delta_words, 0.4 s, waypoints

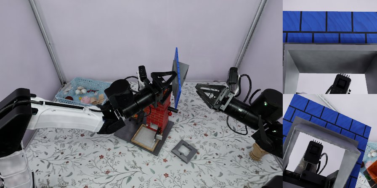R 195 345 432, -79 -17 59, 32 70 63, 92. L 99 328 456, 84 -25 48, -6 -93 -36, 80. Camera 678, 0 64 77, 100 1 0

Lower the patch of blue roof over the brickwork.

R left 27 down 107 away 50 tipaway 3 ccw 3 tipright 9 open 1 L right 2 down 7 away 2 tipleft 3 close 10
